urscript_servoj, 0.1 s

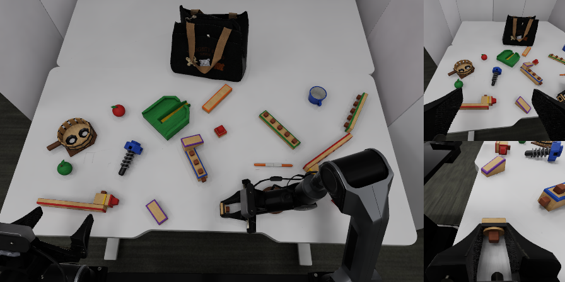R joints 16 122 -30 -75 -58 0, 193 -45 18, -6 86 -50, 100 7 0, 31. L joints -4 -1 -31 -4 62 1, 108 286 268, 87 -10 -49, -11 -99 3, 101. Camera -3 -9 848, 44 1 -90, 3 -100 0
servoj([0.2750, 2.1346, -0.5315, -1.3039, -1.0177, 0.0045]) # right
rq_move(177) # right
servoj([-0.0729, -0.0175, -0.5473, -0.0639, 1.0902, 0.0096]) # left
rq_move(0) # left

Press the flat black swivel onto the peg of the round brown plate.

servoj([0.2744, 2.0071, -0.5167, -1.3670, -0.9781, 0.1164]) # right
rq_move(192) # right
